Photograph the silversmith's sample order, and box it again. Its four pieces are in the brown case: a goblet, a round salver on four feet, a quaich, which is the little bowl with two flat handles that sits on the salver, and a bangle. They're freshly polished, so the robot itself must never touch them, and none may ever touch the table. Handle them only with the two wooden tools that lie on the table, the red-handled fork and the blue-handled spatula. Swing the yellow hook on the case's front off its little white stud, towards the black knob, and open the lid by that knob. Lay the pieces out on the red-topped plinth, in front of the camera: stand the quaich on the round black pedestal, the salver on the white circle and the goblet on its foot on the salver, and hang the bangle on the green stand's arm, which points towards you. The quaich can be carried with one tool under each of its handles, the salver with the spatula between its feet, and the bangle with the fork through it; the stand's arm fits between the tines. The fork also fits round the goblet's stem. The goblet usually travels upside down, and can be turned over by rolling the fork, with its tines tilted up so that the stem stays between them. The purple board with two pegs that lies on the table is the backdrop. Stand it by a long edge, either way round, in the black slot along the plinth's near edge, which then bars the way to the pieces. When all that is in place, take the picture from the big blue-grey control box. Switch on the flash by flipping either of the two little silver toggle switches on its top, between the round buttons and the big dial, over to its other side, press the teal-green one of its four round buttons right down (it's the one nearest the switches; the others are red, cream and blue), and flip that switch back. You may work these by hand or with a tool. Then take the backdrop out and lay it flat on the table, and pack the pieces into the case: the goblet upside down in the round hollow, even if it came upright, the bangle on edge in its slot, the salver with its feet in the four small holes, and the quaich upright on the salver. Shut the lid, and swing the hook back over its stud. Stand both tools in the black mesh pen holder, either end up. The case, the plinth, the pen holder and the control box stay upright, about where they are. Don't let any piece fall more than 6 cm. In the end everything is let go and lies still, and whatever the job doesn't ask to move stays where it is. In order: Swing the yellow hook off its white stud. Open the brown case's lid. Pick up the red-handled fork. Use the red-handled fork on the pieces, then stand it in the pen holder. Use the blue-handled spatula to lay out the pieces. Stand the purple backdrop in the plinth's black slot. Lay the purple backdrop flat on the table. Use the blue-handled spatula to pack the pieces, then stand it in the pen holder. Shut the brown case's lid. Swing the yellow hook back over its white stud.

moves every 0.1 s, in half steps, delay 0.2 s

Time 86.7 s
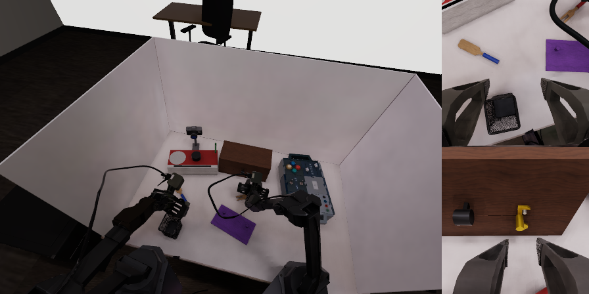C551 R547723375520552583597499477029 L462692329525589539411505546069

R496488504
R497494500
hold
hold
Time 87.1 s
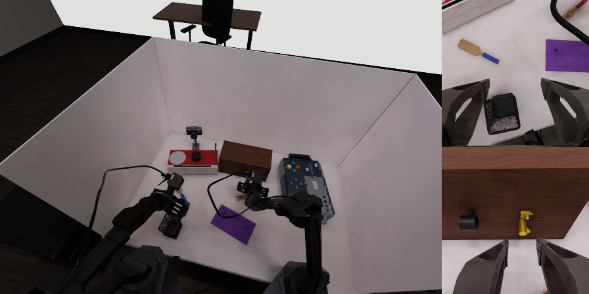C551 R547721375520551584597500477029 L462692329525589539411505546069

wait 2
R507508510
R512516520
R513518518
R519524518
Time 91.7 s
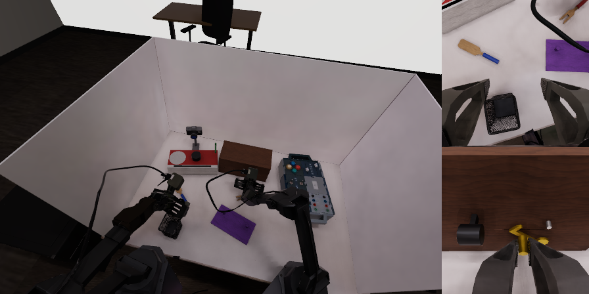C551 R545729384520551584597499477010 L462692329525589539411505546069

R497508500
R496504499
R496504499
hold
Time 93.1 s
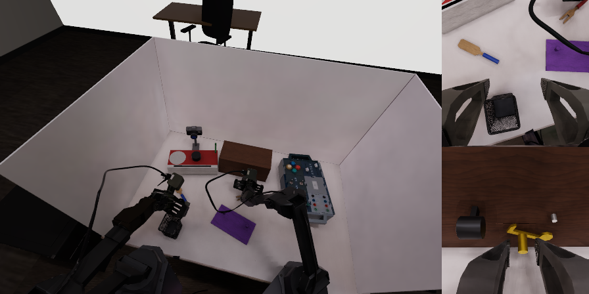C551 R544732384520551583597499477027 L462692329525589539411505546069

R499496501
R499496501
R500492500
R503488497
R484470471
R467448445501496499500
R446422461503498500511
R438412484503500503511
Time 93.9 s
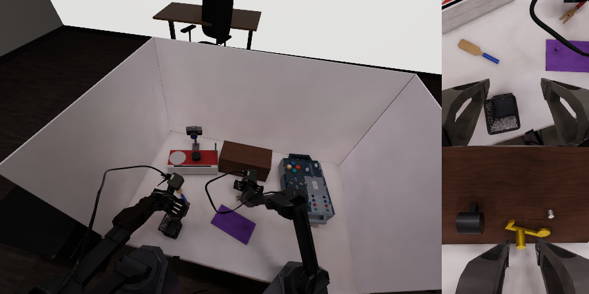C551 R543730381520552583597499477027 L462692329525589539411505546069

R461444512501502504506
R481474529
R496496533499504501500
R505504530
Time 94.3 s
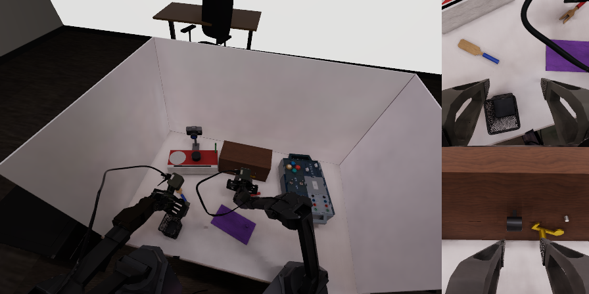C551 R533720379519551584598499478037 L462692329525589539411505546069

R506506520
R506508517
R507506518
R509508520
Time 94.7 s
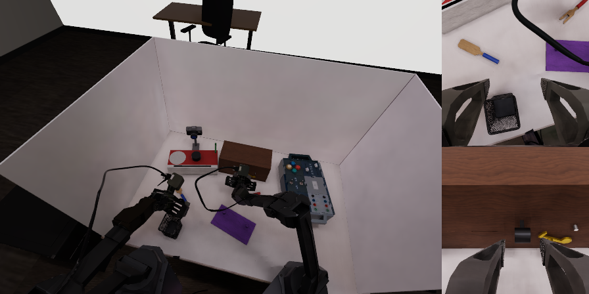C551 R532720383520551584597500477037 L462692329525589539411505546069

R510508521
R507508521501500499500
R507504515
R506502511
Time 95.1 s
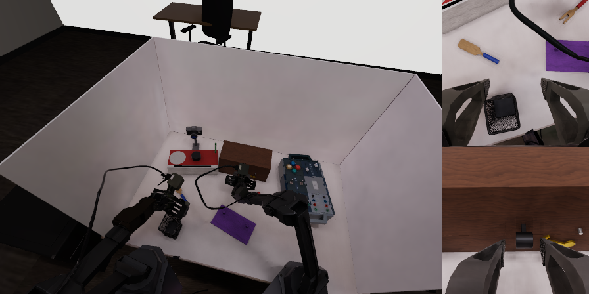C551 R533721385520552583597500477037 L462692329525589539411505546069

R509500508
R507500507
R510500507
R507498507
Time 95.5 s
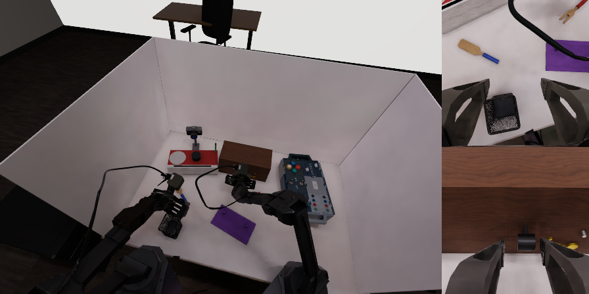C551 R533722386520551584597499478037 L462692329525589539411505546069

R509500506
hold
hold
hold
hold
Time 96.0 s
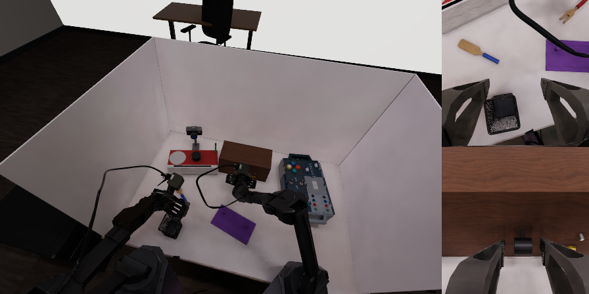C551 R534721386520551584597499477037 L462692329525589539411505546069

R497500500500500500463
R500502500500500500463
R499500499500500500478
R500500500500500500484
R499500499500500500484
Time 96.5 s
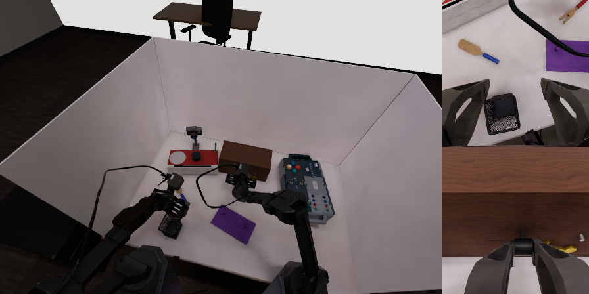C551 R534722386520551584597499477018 L462692329525589539411505546069

R500500500500500500484
R502460513501500501490
R503420523501498504490
R509396537
R514380549506500503490
R518386559507502501490
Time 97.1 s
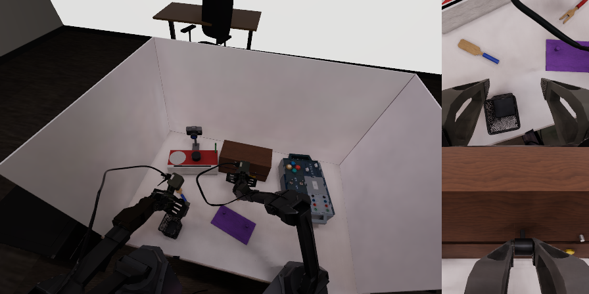C551 R534715388519553583597500478018 L462692329525589539411505546069

R521394565507502501490
R525420572503502500490
R528440575
R531454574500502500490
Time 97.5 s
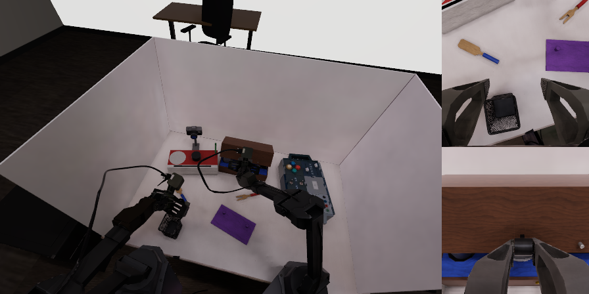C551 R536699398520551584597499477018 L462692329525589539411505546069

R532464576
R526480556497504500490
R528490558
R531494563
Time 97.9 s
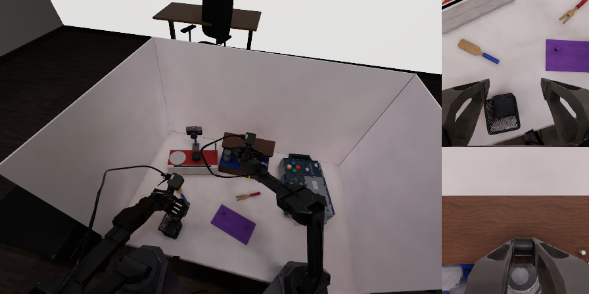C551 R539691411520550584597500477018 L462692329525589539411505546069

R526500553
R526506548
R526512545496504499490
R525512543
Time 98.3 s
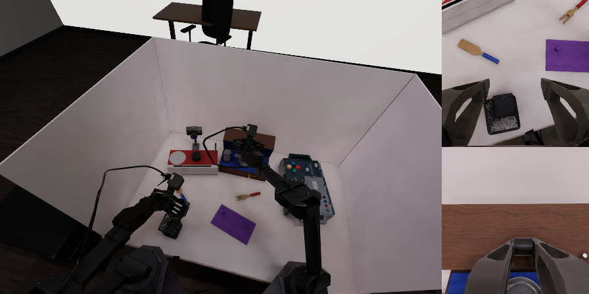C551 R541689419520550584597499477018 L462692329525589539411505546069

R523514534
R519512527
R513510521497500500490
R510510518
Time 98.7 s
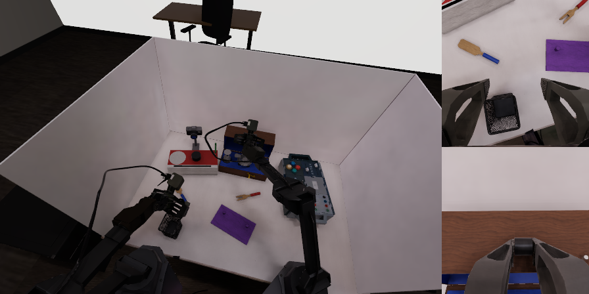C551 R543689427521550584597499477018 L462692329525589539411505546069

R507508515499500501490
R506506517
R503506517499498501490
R502504513
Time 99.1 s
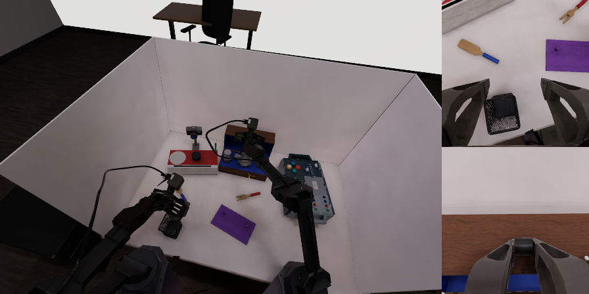C551 R544690430521551584597499477018 L462692329525589539411505546069

R502502507
hold
hold
hold
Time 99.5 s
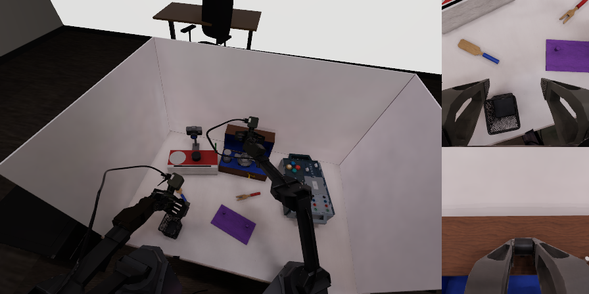C551 R544690432520551584597499477018 L462692329525589539411505546069

hold
hold
hold
hold
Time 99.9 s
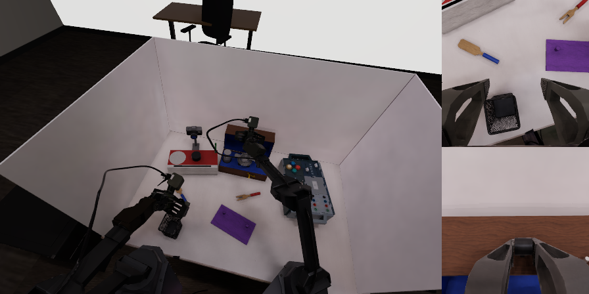C551 R544690432520551584597500477018 L462692329525589539411505546069

R500502500500500500525 L518508504486492497476
R500500500501500501525 L535516507470484496476
R501494499503500500520 L548518511467480496487
R500480497 L547516515469476498500
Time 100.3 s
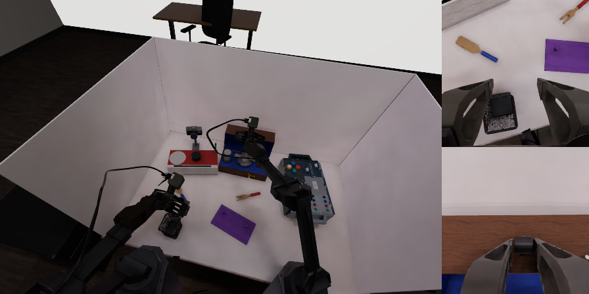C551 R544691432520552583597500477038 L465694329524591532409510540047

R490468470 L544514518473474499500
R482452447 L541516518475476500500
R477444449 L533508515483484500500
R485446444514500497500 L531508514484482502500
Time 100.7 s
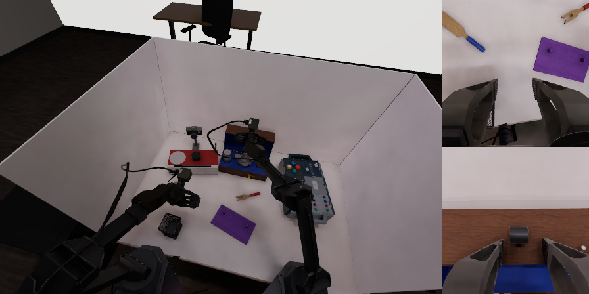C551 R546691428521552582597499476041 L472698331521596518404517521046

R500454431520502494500 L533510515483478503500
R507460435520502491500 L530508512484482502500
R512468433522496491500 L533508515486480503500
R519476429528492494500 L538510518483474503500
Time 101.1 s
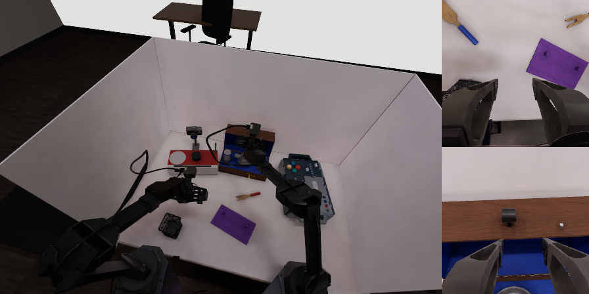C551 R546687418524546585596500473041 L478701333518598510402517507046

R513480446523490494500 L531506514489480503500
R516482446521486498500 L531508514490480504500
R523488439523482505500 L536508518489474506500
R525486449518484504500 L530506512490480504500
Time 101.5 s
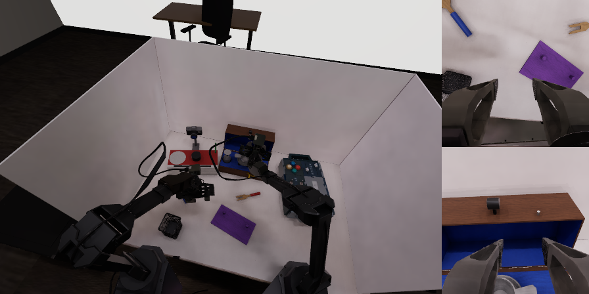C551 R549687408522537591597503476041 L482704335515599504401515492046

R526490444517480508500 L534506514490476504500
R524494435514476517500 L538510518489470506500
R524496429510474524500 L546512519489466509500
R524498432507472527500 L548514519489466509500
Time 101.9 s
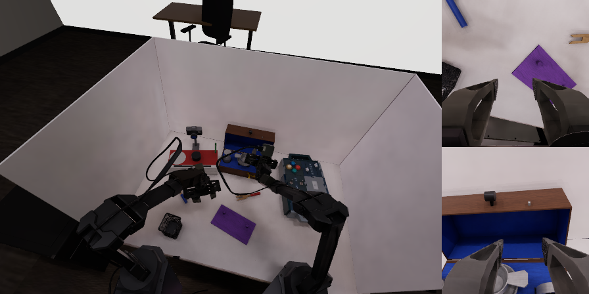C551 R554688397507528596598516488041 L489707337511599497405509471046

R519500435503474528500 L548512519492464509500
R517500436500474528500 L546514519492462509500
R515504439495476528500 L547512520493462510500
R513506440493478530500 L547510520496464510500
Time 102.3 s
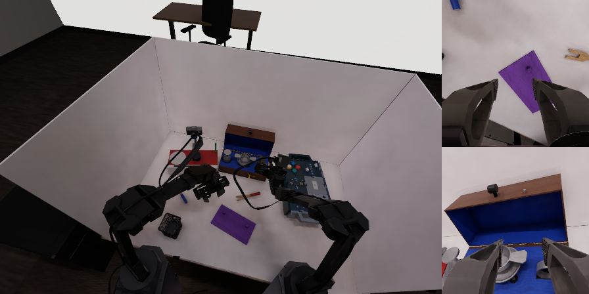C551 R559689387491526596594534499041 L496711340506600493413502451046

R515506442491480530500 L546510519496464510500
R512506442488480530500 L546508519497462509500
R515508442483482529500 L546508519499462510500
R515510442481482529500 L547508520502462510500
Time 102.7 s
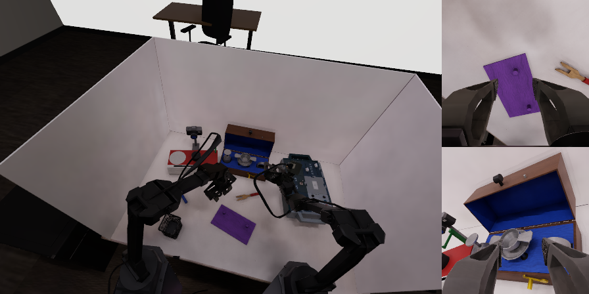C551 R563690377473528592583555507041 L504716343501599489431493428046

R513510443479484527500 L547508518502462510500
R512510442476484527500 L546506519503462508500
R510512440474486527500 L544506521503462508500
R510514440471486525500 L544506521503462508500
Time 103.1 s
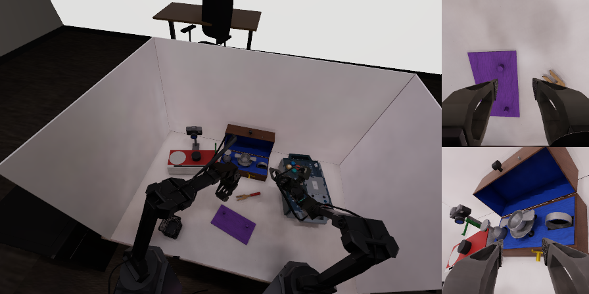C551 R567691368460534585570571504041 L512721346497599488452488413046

R515510445471486519500 L546504519504462507500
R515508447471486516500 L544502518506462508500
R515506447468486513500 L547500518507462507500
R515506447465486510500 L546500519509462506500
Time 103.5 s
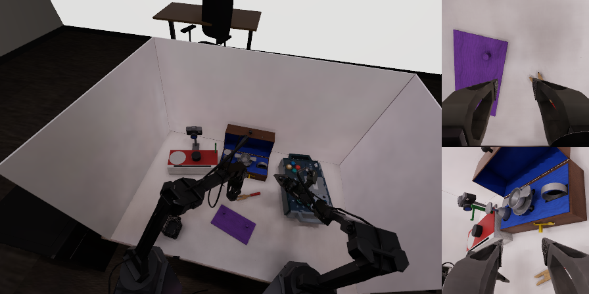C551 R570693361451541577559580495041 L518724349495599488473487404046

R508512455468488505500 L546502519509462506500
R501518462473490502500 L546502522510460504500
R497518472479492502500 L543506519509466503500
R495514476483492503500 L538506518508472500500
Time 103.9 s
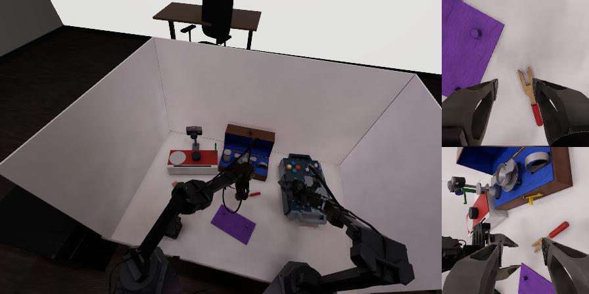C551 R573695352444554563554581479041 L527730352492599490503491400046

R497510483486494503500 L531504514508478500500
R498508487489496503500 L523494511507484498500
R498504493 L517494508507490498500
L514492508507492498500
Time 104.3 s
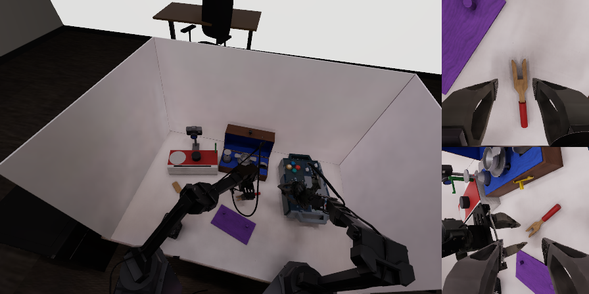C551 R573697348442558556554580473041 L531734354492599492517494402046

L513492510506494497500
L514490508506494497500
L513490510506494497500
L513490510506494497500
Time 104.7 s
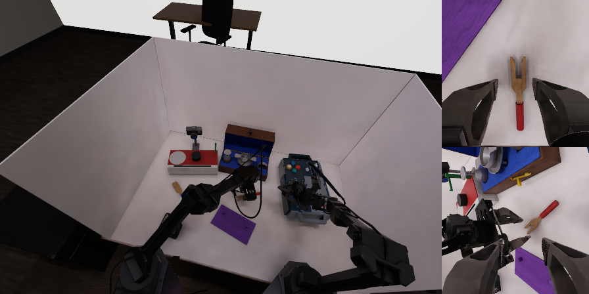C551 R573698348441559555554579472041 L532737355492599494522496403046

L513486507506496497500
L510482504506498497500
L509476506
L507474504
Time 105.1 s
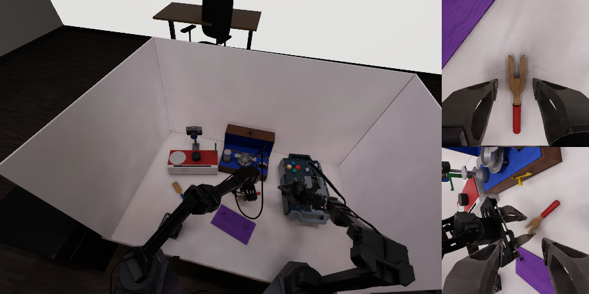C551 R572698348441559555554580472041 L533740356493600495525497403046

L506476503
L506474503
L506476503
L507478501
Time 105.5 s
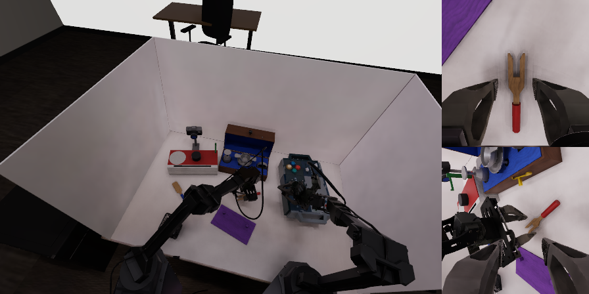C551 R572698348440559555554580472041 L534740356493600496526498403046

L504478504
L504482504
L500490503
hold
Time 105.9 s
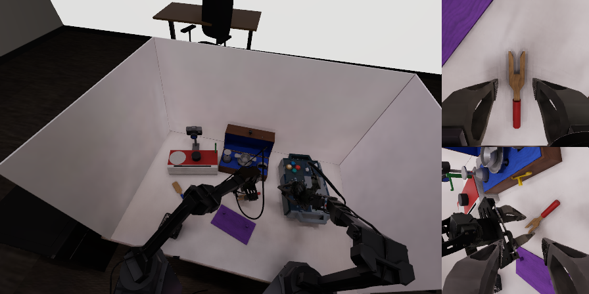C551 R572698348440559555554580472041 L534737356494600497525498403046

hold
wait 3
L497514497
L494524497
L494526497
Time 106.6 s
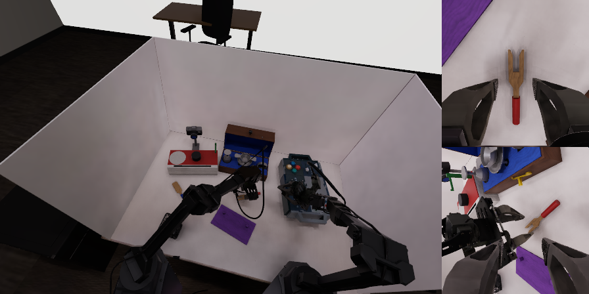C551 R572698348440559555554580472041 L535737356494600497526499403046

L494528497497500500500
L493528499
L491532497
L490532496
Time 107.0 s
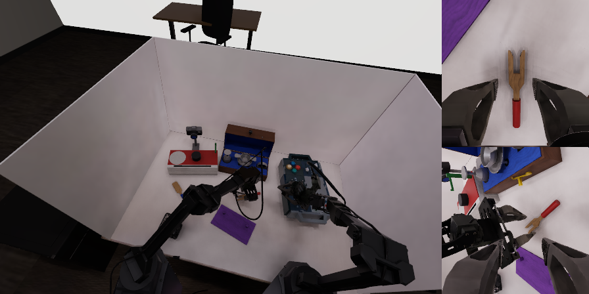C551 R572698348440559555554580472041 L535739356495600498526499403046

L490536499
L493538502497498503500
L494538500
L494530503
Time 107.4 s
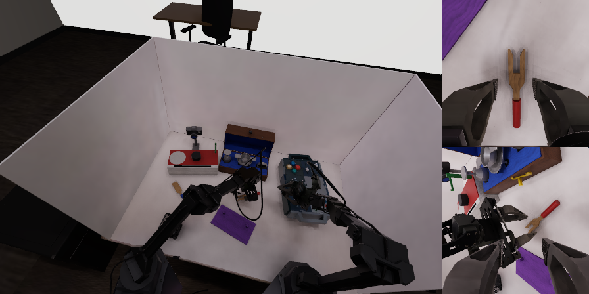C551 R572698348440559555554580472041 L535740356495600498525499403046

L494524503
L494522503
L494524503
L496516501
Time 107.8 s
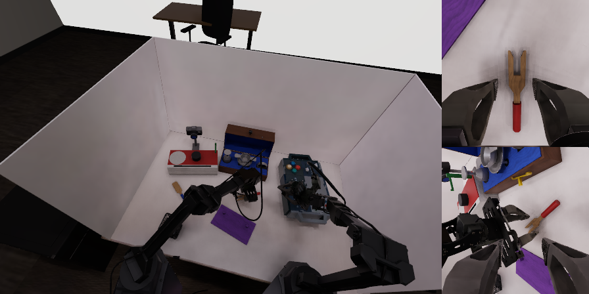C551 R572698348440559555554580472041 L535742356495600497526499403046

L494510503
L499504501
L499502501
hold
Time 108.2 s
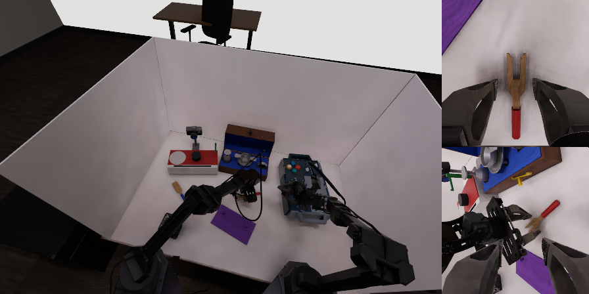C551 R572698348440559555554580472041 L534744356494600497526498403046

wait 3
L499502499500500500460
L500502497500500500460
L499500499500500500469
L497500497499500501478
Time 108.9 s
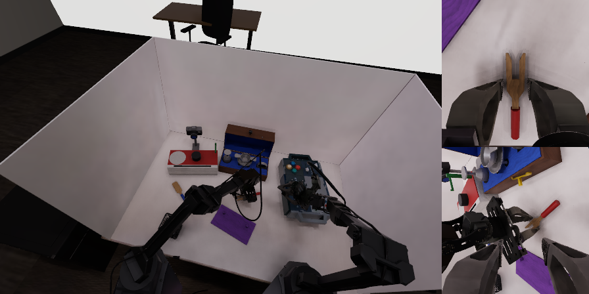C551 R572698348441559555554580472041 L534744356495600497526498403027

L499500496499500501478
L499500499500500500478
R483510492497508514500 L494474494
R466520484496516527500 L491450494
R453520480495520534500 L490426496500500500490
R450514482496522535500 L493408499
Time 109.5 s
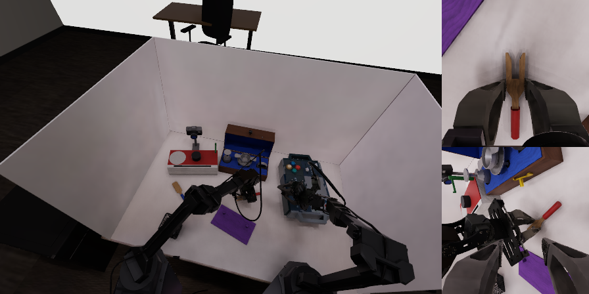C551 R571699347440555557547583469041 L533743355493600495526497404023

R447508485498522534500 L490402502500510497490
R449508487498524531500 L489400503499520496490
R462508488498516523500 L492420506500518494490
R456510485496518521500 L490440510498524493490
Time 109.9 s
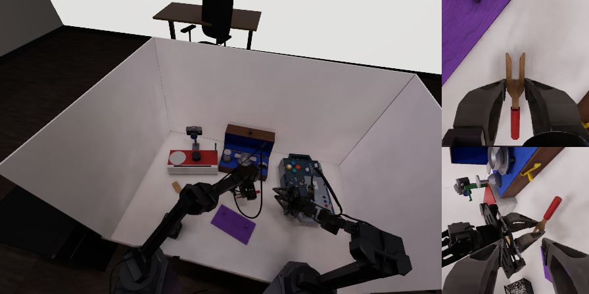C551 R565700346439545565527589464041 L531732354493600495523496403023

R447510482498524523500 L492454511496534490490
R426514476499528521500 L489460511496538490490
R419518474499530518500 L489464514496538490490
R416522472502526507500 L489472514496540490490
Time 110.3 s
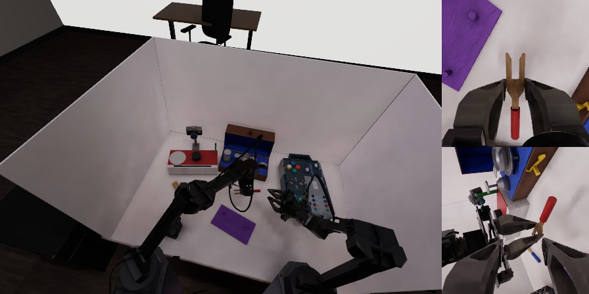C551 R557702344443537574510592461041 L529724355495600492505492400023

R420524470503524497500 L490474513496540490490
R422518477507520487500 L490474513496538490490
R423516481510520484500 L489474511496538490490
R450512485507514487500 L493476510498526493490
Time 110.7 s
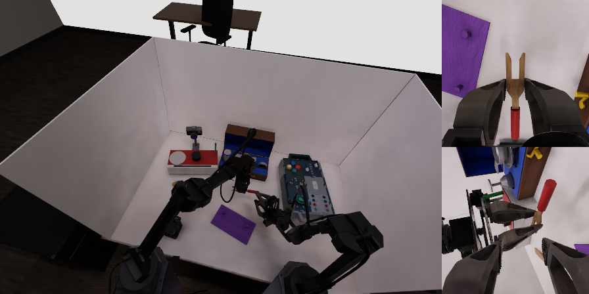C551 R543704341455533583501593463041 L527723357497599488480488403023

R452508487510516487500 L495476511500526492490
R456506491511522486500 L494476509498528490490
R452504484510514487500 L496476510500524492490
R473502488506506491500 L493478513500526492490
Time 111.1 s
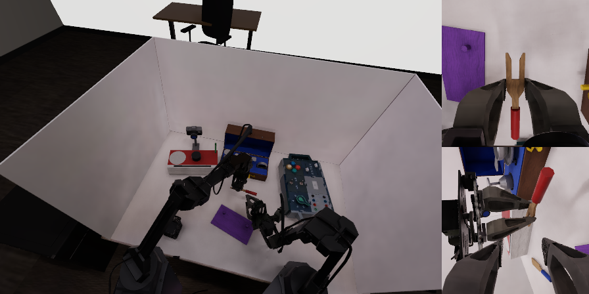C551 R531706339469532590507595469041 L525722358498599484459485410023

R497500497503504497500 L492478511498534490490
L489476514498538487490
L489476514498540487490
R497498497 L488474516500540486490
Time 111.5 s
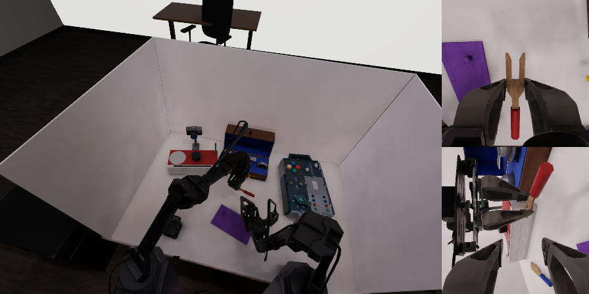C551 R528706338473531591508595470041 L523722359500598482441485421023

R497498497 L489474514500540486490
R497500497 L489476514500538486490
R496500496 L492476514500538486490
R496502496 L490474513501538484490
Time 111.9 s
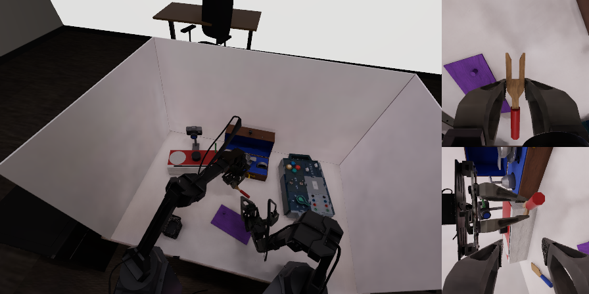C551 R528706338473530591508595471041 L521721361502598478422488439023

L490474513501538484490
L495476511503524489490
L496484510501522490490
L497490509500526489490
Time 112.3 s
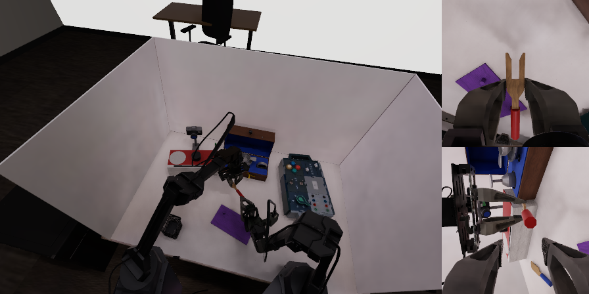C551 R528706338472530591508595471041 L519720362504597476410493457023

L497492506501524490490
L499492507501514493490
L500492506501506496490
L501492504
